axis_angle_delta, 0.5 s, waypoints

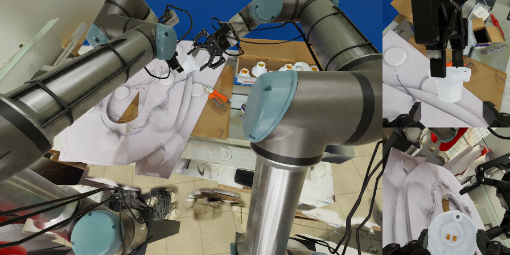R 624 117 230, -41 77 -49, 28 61 74, 71. L 598 174 242, 11 -38 -92, -91 -42 6, 87. Camera 78 -7 752, 44 15 -89, 17 -98 -8

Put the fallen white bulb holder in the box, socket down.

right position: 10.5 -18.3 -8.5; rotation: -0.50 -0.73 0.46 42.0; gripper: 3.1
left position: 0.0 0.0 0.0; rotation: 0.97 0.19 0.14 0.1; gripper: 8.8
